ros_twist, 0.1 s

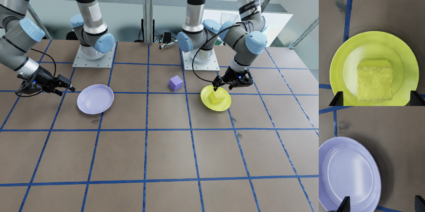R 379 -405 86, -1 43 -90, 1 -90 -43, 87. L 350 413 105, 0 0 -100, 12 -99 0, 87. Camera 814 22 708, -50 6 -86, 2 100 6

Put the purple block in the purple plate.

right_twist: {linear: {x: 0.000, y: 0.000, z: 0.000}, angular: {x: 0.00, y: 0.00, z: 0.00}}
right_gripper: {position: 0.088}
left_twist: {linear: {x: 0.000, y: 0.000, z: 0.000}, angular: {x: 0.00, y: 0.00, z: 0.00}}
left_gripper: {position: 0.088}
